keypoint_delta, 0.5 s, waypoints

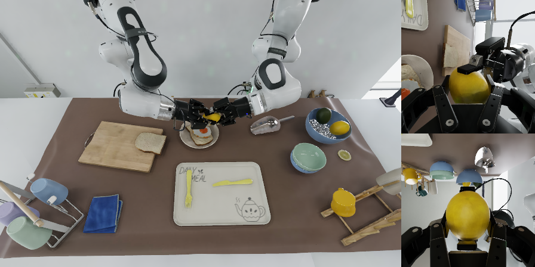R 55 578 501, 92 38 10, -11 0 99, 52. L 41 580 499, -93 35 -11, -34 -94 -4, 63. Camera 795, 1 81 59, 100 -1 0

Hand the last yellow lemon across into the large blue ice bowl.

R500500502495501539504501460 L498496501515544504483457500
